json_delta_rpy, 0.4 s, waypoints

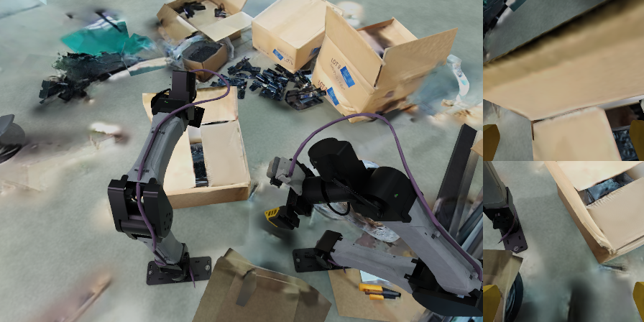R 101 -53 315, 26 70 -66, 93 -36 -2, 94. L 447 208 251, 68 27 -68, -8 -90 -44, 94. Camera -139 40 872, 52 -3 -85, -7 -100 -1

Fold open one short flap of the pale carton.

{"right": {"rotation": {"roll": -0.1, "pitch": 0.1, "yaw": 0.0}}, "left": {"position": {"x": -140.3, "y": -38.0, "z": -28.9}, "rotation": {"roll": 9.3, "pitch": 17.7, "yaw": 23.6}}}
